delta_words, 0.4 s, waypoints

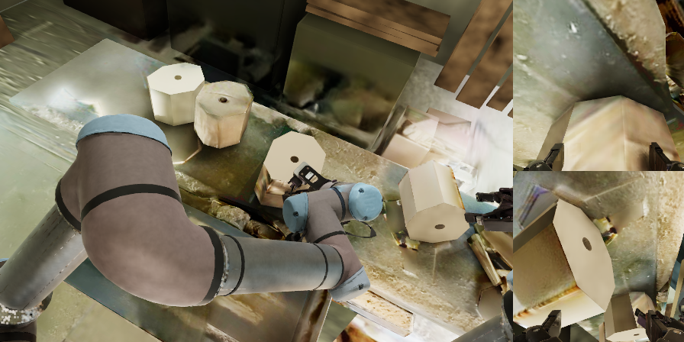R 602 673 459, -59 67 45, -68 -11 -72, 88. L 212 806 570, -24 76 61, -93 0 -37, 88. Camera 868, 8 78 61, 99 -11 0

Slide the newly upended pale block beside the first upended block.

R right 17 down 11 near 3 tipnear 2 L left 13 down 1 away 33
